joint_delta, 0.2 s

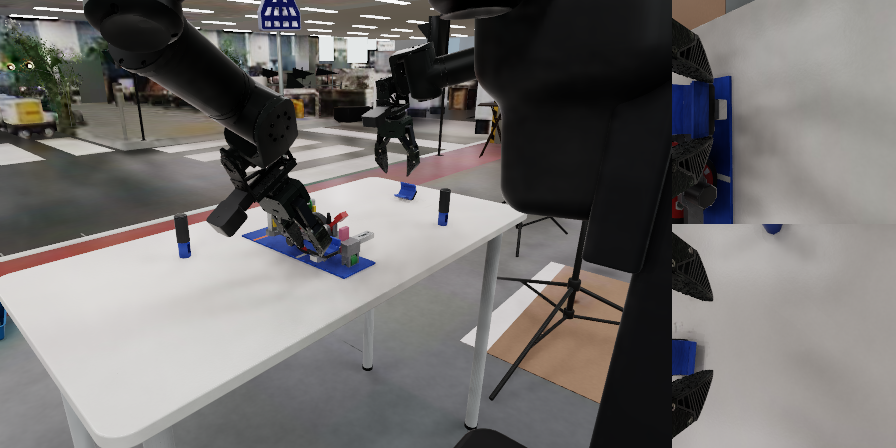R joints -76 -53 88 -87 14 30 79, 510 -373 105, 1 -18 -98, 99 12 -1, 67. L joints -91 57 -117 -117 -132 -28 24, 358 99 65, 1 -52 -86, 100 0 1, 54. Camera -232 644 403, 65 -68 -34, -72 -70 0

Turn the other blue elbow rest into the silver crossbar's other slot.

R488529527561541494506499 L500500500500500500500459
